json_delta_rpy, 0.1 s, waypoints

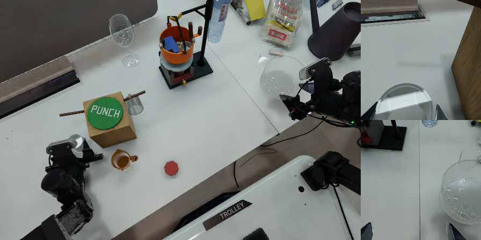R 235 -297 208, 77 3 -64, 3 -100 0, 60. L 461 319 42, 91 -24 -34, -25 -97 0, 48. Camera 117 126 771, 32 -18 -93, -48 -87 1

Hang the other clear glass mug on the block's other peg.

{"right": {"position": {"x": 0.0, "y": 0.0, "z": 0.1}, "rotation": {"roll": 0.1, "pitch": 0.3, "yaw": 0.5}}, "left": {"position": {"x": -0.1, "y": 0.7, "z": 30.0}, "rotation": {"roll": -0.2, "pitch": 0.0, "yaw": -0.1}, "grip": 0.43}}
